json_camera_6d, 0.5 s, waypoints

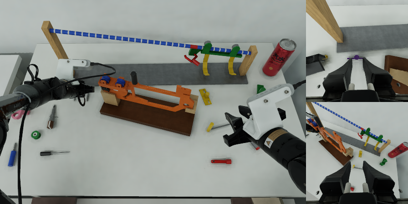R 204 32 557, -25 -36 90, 91 -41 9, 31. L -258 -48 797, 6 -8 100, 100 4 -5, 27. Camera 705, -1 -50 -87
{"right": {"position": [0.204, 0.032, 0.557], "rotation": [-0.337, -0.841, -0.423, 0.909, -0.408, 0.087], "gripper": 0.031}, "left": {"position": [-0.258, -0.048, 0.797], "rotation": [0.036, -0.996, -0.077, 0.998, 0.040, -0.053], "gripper": 0.027}}

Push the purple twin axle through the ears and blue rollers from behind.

{"right": {"position": [0.204, 0.032, 0.557], "rotation": [-0.339, -0.841, -0.421, 0.909, -0.409, 0.085], "gripper": 0.030}, "left": {"position": [-0.262, -0.050, 0.808], "rotation": [0.037, -0.997, -0.075, 0.998, 0.040, -0.040], "gripper": 0.027}}
